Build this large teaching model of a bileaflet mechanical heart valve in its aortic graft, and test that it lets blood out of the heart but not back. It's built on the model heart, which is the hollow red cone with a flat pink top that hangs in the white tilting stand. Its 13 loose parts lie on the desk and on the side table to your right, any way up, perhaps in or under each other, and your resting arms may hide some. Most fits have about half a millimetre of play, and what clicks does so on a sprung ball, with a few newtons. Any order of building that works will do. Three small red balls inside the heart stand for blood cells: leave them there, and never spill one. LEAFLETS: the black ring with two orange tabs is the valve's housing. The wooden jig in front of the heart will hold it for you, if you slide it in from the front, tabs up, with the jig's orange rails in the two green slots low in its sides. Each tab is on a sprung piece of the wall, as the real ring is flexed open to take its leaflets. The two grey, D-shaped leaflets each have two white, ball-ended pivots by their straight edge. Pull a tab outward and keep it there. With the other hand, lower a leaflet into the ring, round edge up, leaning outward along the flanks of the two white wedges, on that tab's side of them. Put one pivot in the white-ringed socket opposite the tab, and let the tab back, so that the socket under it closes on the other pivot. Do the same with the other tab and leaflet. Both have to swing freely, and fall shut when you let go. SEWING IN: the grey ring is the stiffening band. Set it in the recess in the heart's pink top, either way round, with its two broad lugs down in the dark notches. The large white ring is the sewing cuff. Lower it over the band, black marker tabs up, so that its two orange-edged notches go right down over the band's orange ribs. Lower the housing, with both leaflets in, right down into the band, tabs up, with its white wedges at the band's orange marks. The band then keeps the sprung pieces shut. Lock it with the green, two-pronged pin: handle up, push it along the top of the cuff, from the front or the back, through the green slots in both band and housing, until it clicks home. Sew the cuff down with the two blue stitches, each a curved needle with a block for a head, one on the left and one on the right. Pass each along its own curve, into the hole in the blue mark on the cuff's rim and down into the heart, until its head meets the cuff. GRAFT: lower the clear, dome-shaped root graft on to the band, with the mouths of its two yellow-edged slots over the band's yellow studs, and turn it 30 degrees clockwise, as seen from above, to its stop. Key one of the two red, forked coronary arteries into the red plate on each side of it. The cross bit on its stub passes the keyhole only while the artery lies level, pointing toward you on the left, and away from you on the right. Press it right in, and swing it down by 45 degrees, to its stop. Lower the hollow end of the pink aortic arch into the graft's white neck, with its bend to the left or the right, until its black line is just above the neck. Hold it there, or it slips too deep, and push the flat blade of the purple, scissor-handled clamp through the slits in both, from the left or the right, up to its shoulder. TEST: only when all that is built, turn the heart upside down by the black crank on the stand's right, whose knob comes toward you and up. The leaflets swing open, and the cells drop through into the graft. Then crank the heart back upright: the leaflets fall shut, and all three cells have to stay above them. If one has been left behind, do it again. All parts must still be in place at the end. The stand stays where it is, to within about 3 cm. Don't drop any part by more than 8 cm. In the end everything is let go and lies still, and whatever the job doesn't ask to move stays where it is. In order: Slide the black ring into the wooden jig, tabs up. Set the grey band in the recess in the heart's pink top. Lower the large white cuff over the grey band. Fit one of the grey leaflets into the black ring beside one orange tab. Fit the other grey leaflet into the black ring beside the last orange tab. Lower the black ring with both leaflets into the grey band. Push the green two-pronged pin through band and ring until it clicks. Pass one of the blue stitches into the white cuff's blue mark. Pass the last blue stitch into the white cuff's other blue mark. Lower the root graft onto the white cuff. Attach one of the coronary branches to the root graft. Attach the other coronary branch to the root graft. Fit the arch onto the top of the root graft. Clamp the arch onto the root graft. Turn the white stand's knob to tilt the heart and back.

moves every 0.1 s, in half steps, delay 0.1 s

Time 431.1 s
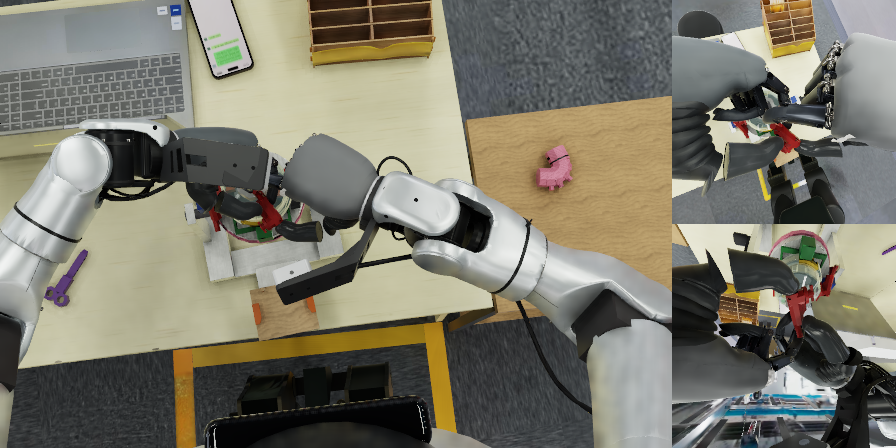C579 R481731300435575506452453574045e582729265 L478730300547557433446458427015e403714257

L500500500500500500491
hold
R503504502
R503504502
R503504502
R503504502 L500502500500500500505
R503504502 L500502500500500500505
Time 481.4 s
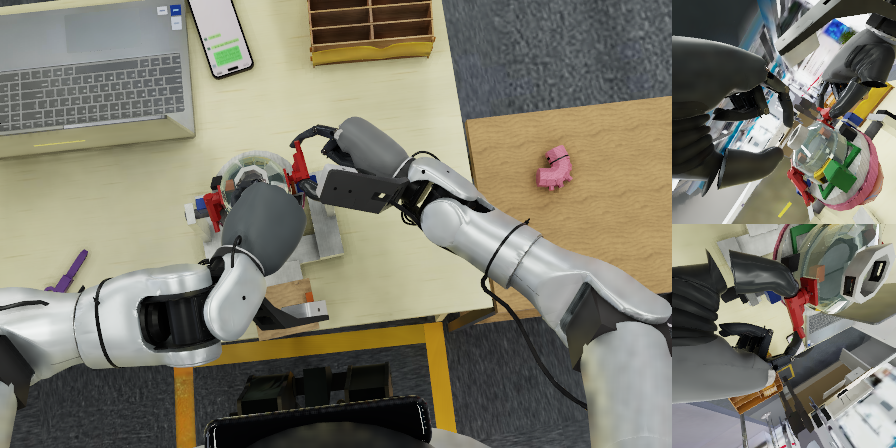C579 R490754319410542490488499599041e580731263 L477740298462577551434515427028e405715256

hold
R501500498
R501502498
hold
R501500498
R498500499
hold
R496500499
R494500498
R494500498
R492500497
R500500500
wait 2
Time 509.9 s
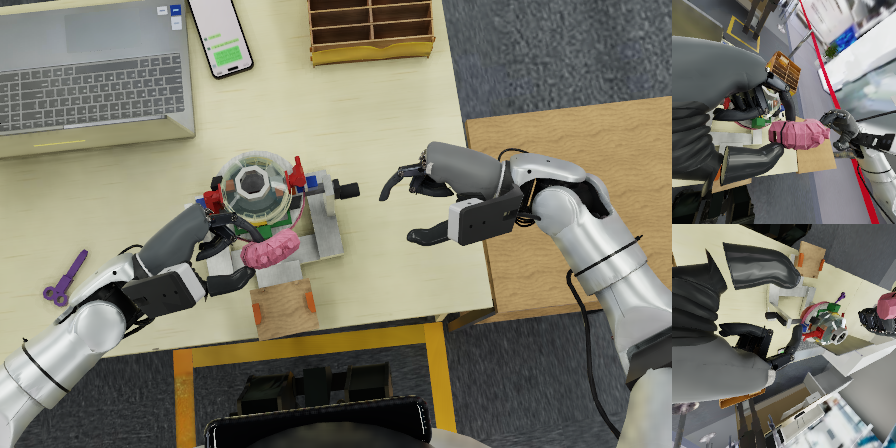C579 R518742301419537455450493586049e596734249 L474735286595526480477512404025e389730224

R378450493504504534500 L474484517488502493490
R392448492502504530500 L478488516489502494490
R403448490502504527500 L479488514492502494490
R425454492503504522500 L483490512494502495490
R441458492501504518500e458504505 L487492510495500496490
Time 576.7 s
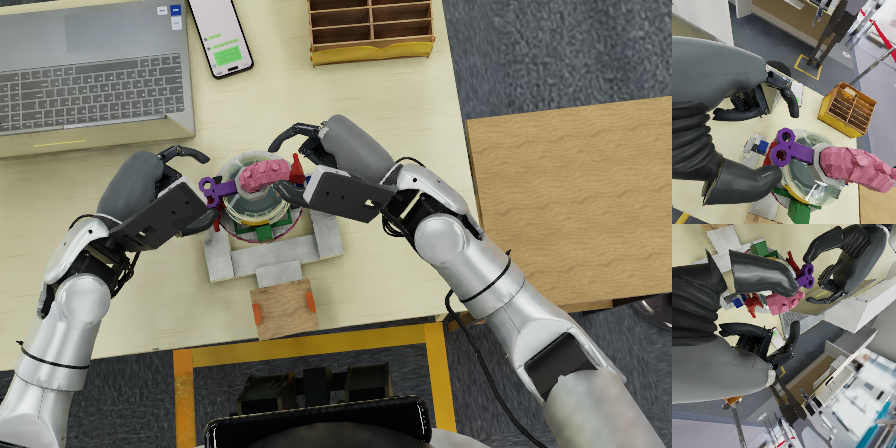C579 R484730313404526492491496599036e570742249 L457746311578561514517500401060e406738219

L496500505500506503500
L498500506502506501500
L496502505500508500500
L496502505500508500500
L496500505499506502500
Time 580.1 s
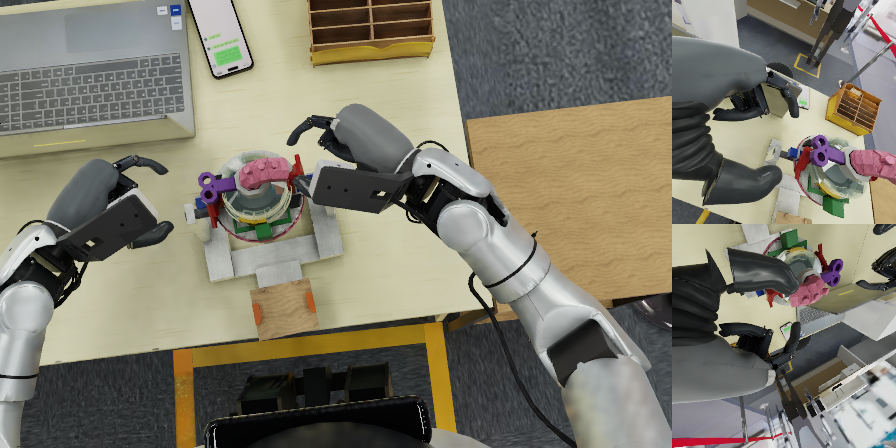C579 R490733316413549492487494599041e577738254 L443743305577564508511499401061e394735214

R540594536509502456506 L419522454490520510500
R543600526507502465500 L417518450488520509500
R545606510503500470500 L425510454491516508500
R547602501503498474500 L432506454489514507500
R546592493503498480500 L444500458491514505500
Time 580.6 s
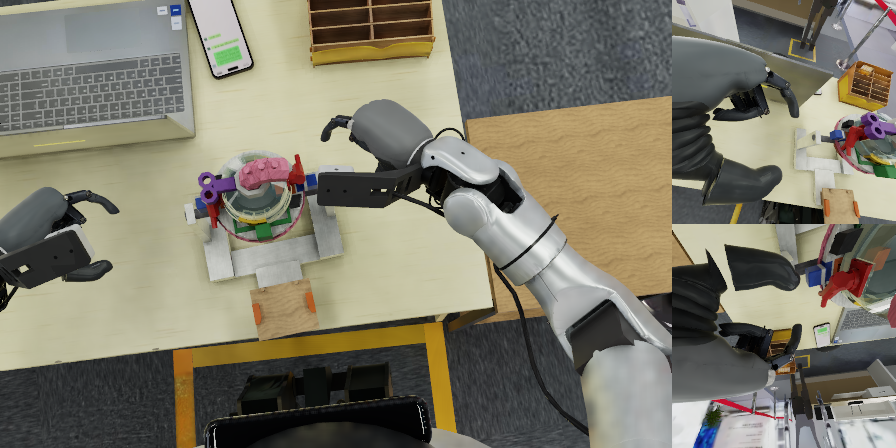C579 R500756323434575497485490598046e582735258 L426746293573568489493491401061e379727209

R544584486501496483500 L449496465492510504500
R536568483500496487500 L460494474493508502500
R531556483500498490500 L467496477494508501500
R522542484499498492500 L477496484
R517532488498498493500 L480498490498502503500
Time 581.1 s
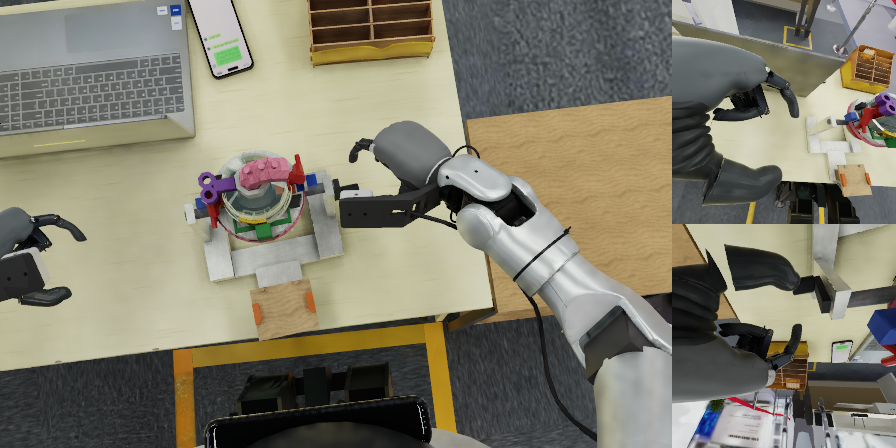C579 R510773320444583498481490598046e586735255 L416745285571567479484485402061e371721206

R508518493 L491500493
R504510495 L496498499
R501506496
R501506496
R500504497
R500504497
R500504497
hold
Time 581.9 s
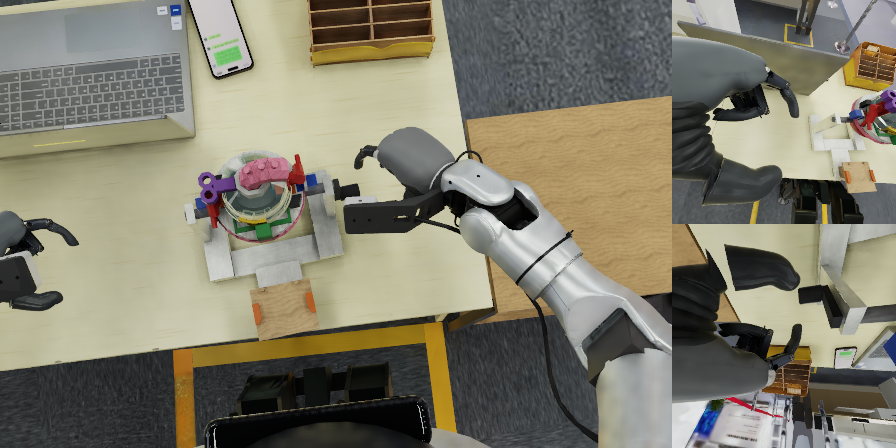C579 R511776319446584497480491598046e587735255 L414745284570568477484484403061e369720205

hold
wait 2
R494510498
R490522497
R484528495
R484530495
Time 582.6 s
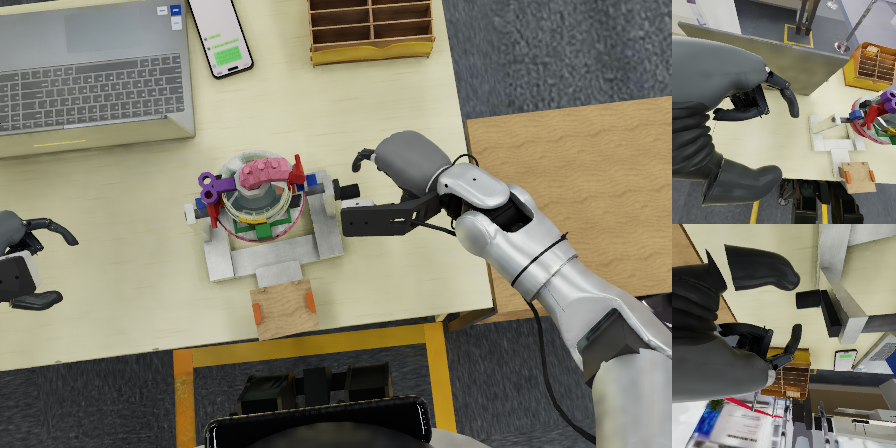C579 R510779318446584497480491598046e585736254 L414745284570568477484484403061e369720206

R487524495
R491518495
R492512497500502500485
R492512497500502500485
R494508498500500500494
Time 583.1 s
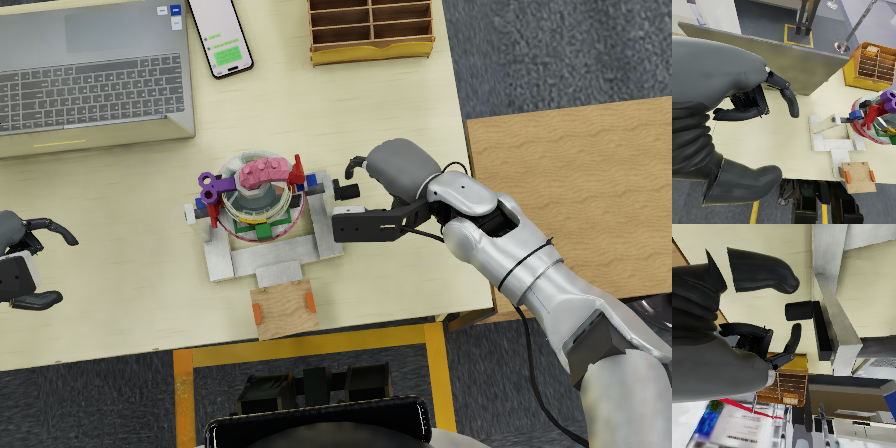C579 R508784317446584497481491598038e582737254 L414745284570568477484484403061e369720206

hold
hold
hold
hold
R500498500502500501467
R500498500500500500467
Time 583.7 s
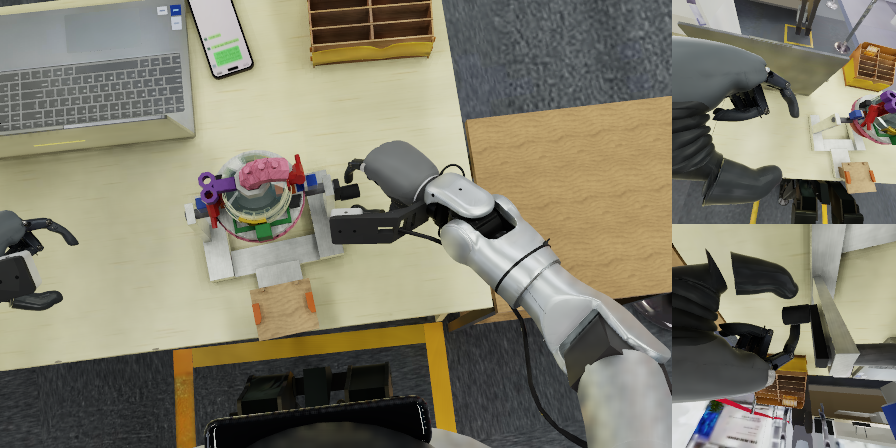C579 R507785317446584497481491598026e581737254 L414745284570568477484484403061e369720206

R500500500500500500484
R500500500500500500484
R500500500500500500484
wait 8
R501500496
R502500491
R503498487
R502498484
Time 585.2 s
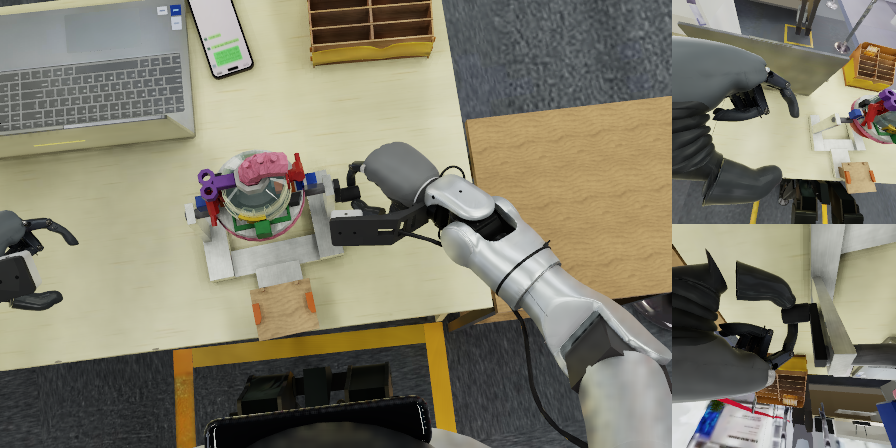C579 R507785316446584497481491598018e581738253 L414745284570568477484484403061e369720206

R502496484
R502496484
R504494485
R504494485
R503494487
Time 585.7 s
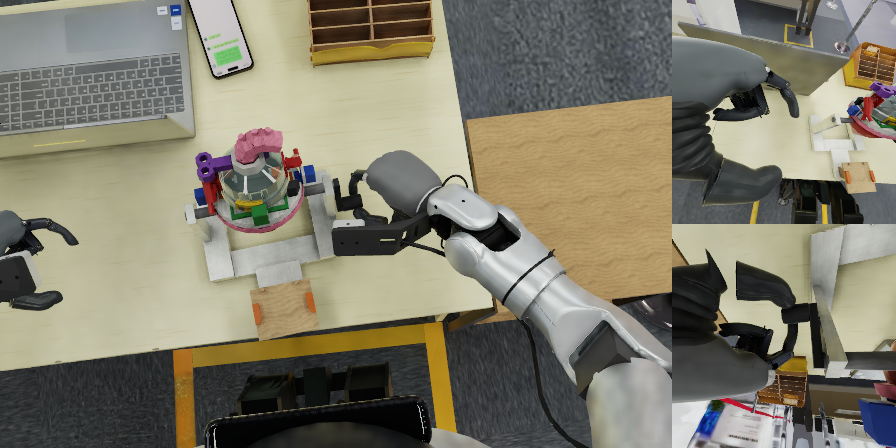C579 R508784313446584497481491598018e584738251 L414745284570568477484484403061e369720206

R503492487
R503490487
R503490487
R501490488
R503488490
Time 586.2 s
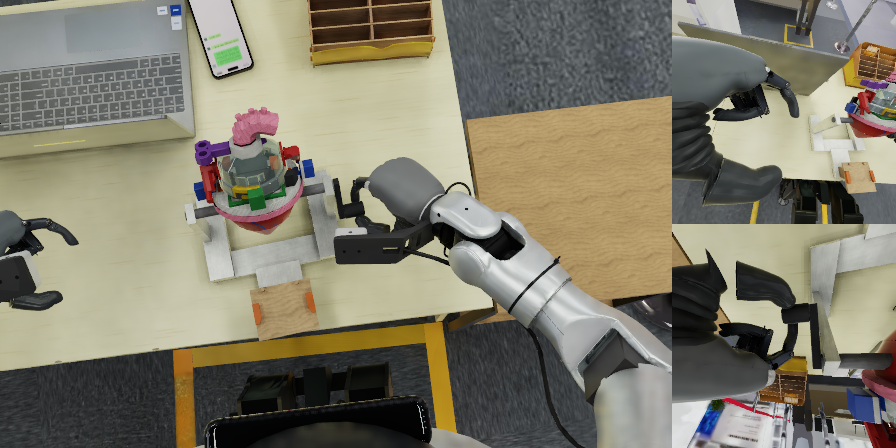C579 R508782310446584497481491598018e587738249 L414745284570568477484484403061e369720206

R503488490
R502488491
R502486491
R502484491
R502484494
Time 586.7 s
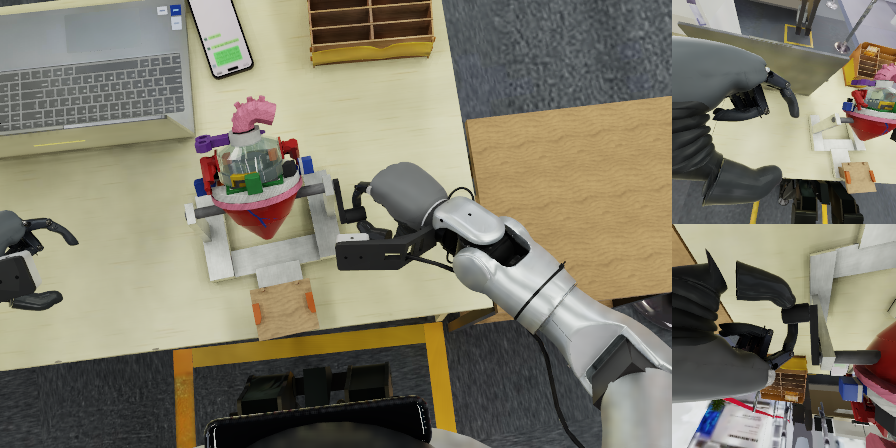C579 R509779307446584497481491598018e589738247 L414745284570568477484484403061e369720206

R502484494
R501484496
R501484496
R501482498
R501482498
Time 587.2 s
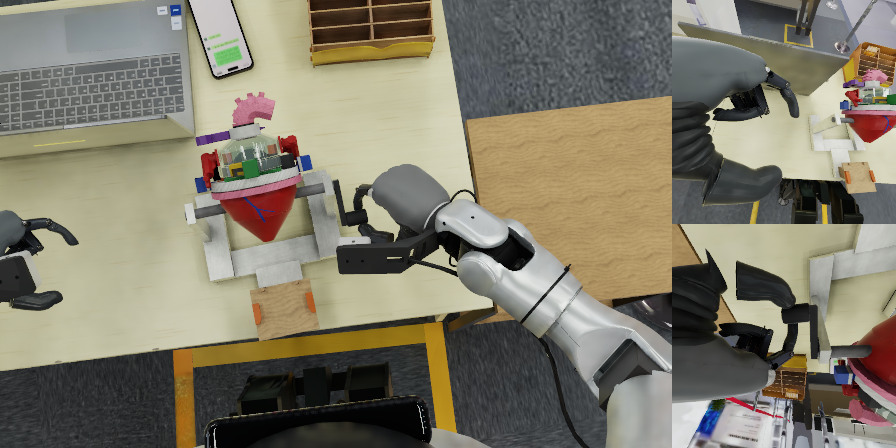C579 R509776306446584497481491598018e591738246 L414745284570568477484484403061e369720206

R501482498
R500480500
R502480501
R502480501
R500482503
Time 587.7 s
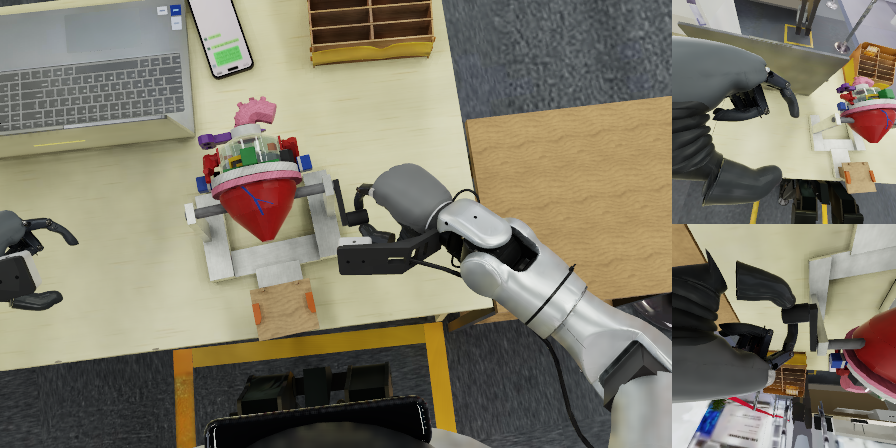C579 R509772305446584497480491598018e593737246 L414745284570568477484484403061e369720206

R500482503
R501480506
R501480506
R499480507
R499480507
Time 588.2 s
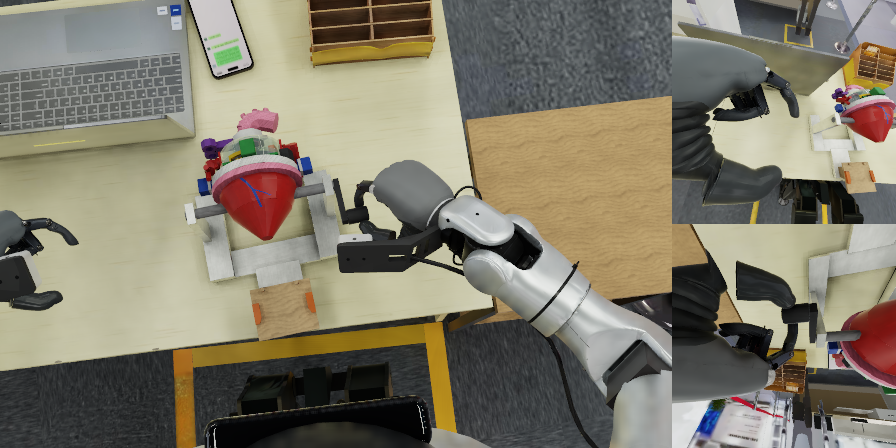C579 R509769305446584496480492598018e593737247 L414745284570568477484484403061e369720206

R501480508
R500480510
R500480510
R500480510
R500480513
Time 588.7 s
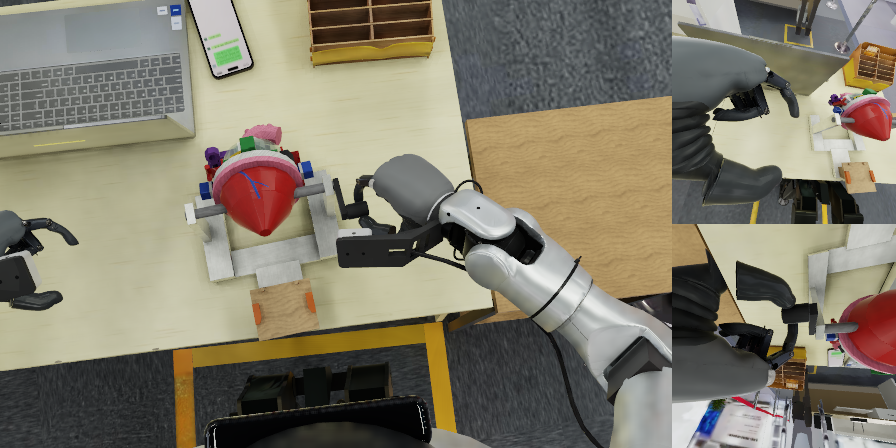C579 R509766306446584496480492598018e593736248 L414745284570568477484484403061e369720206

R500500500
R500500500500500500490
hold
hold
hold
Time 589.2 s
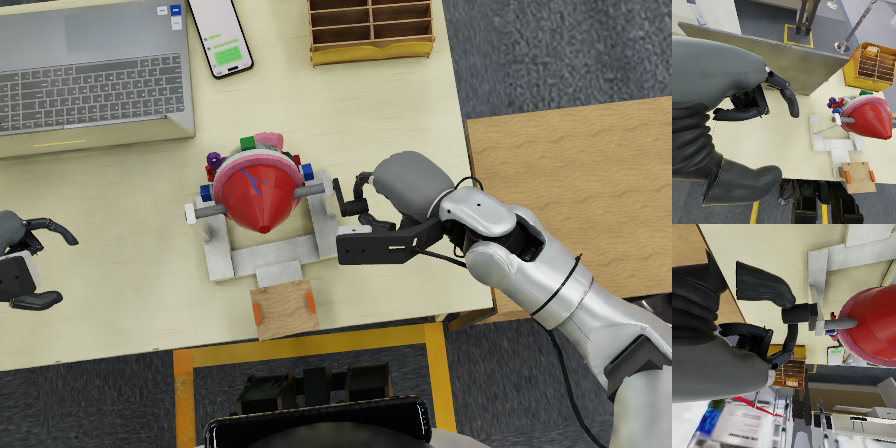C579 R509765307446584497480491598018e593736248 L414745284570568477484484403061e369720206

hold
hold
R499494504
R498490509
R499486512
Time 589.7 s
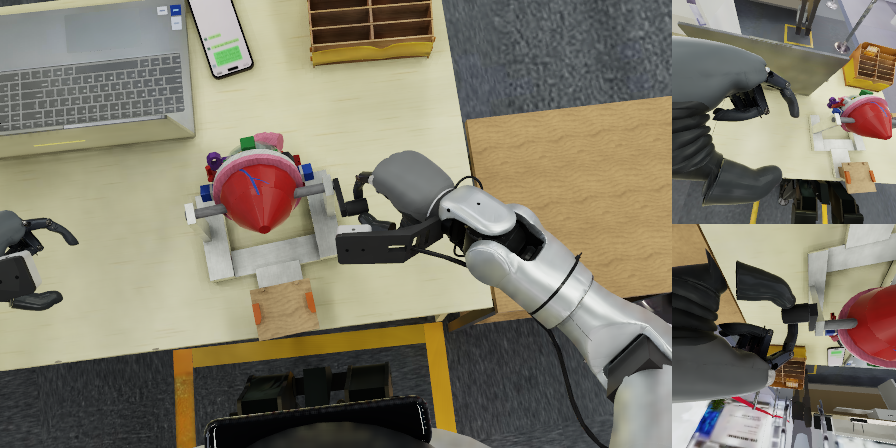C579 R509765307447585495480493598018e593736249 L414745284570568477484484403061e369720206

R499482514
R498482516
R496482518
R498482519
R498484519
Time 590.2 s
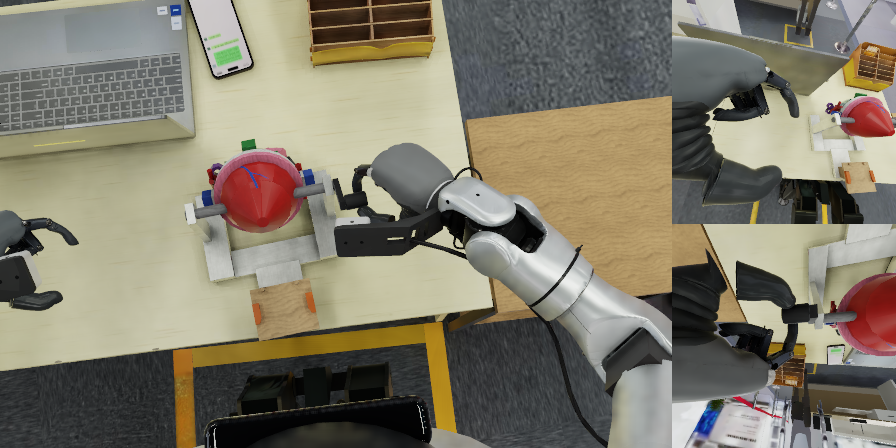C579 R509762309447585495480493598018e592735251 L414745284570568477484484403061e369720206

R498486519
R498486519
R498488519
R500488520
R500490520
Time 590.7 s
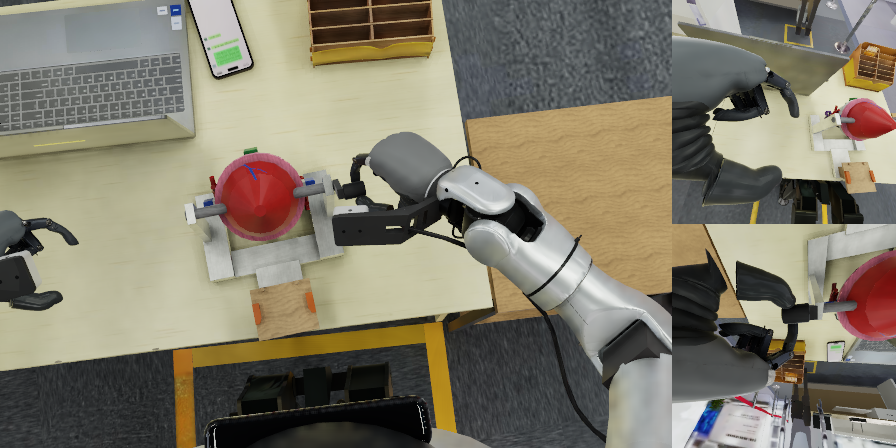C579 R508760312447585495480493598018e591734253 L414745284570568477484484403061e369720206

R500492520
R499494514
R499494514
R500496516
R499496514
